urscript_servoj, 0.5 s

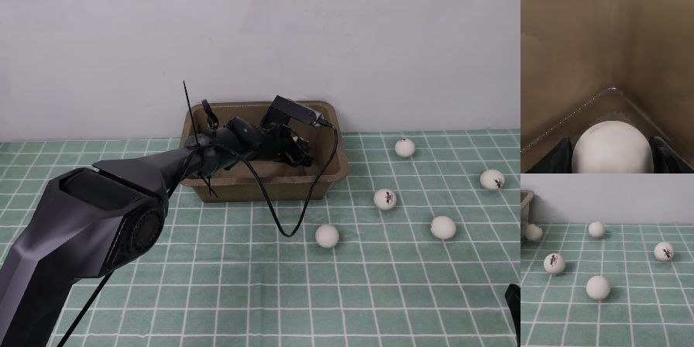R joints -3 -1 2 10 18 -11, 182 -298 175, 97 0 -26, 0 -100 2, 100. L joints -27 147 -116 -55 15 60, 576 -41 43, 61 -52 -60, -64 -77 0, 39. Camera 10 22 557, 69 2 -72, 0 -100 -3
servoj([-0.0486, -0.0127, 0.0419, 0.1677, 0.3058, -0.1935]) # right
rq_move(0) # right
servoj([-0.4628, 2.5735, -2.0181, -0.9644, 0.2553, 1.0552]) # left
rq_move(157) # left

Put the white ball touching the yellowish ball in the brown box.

servoj([-0.4628, 2.5863, -2.0309, -0.9899, 0.2503, 1.0792]) # left
rq_move(121) # left
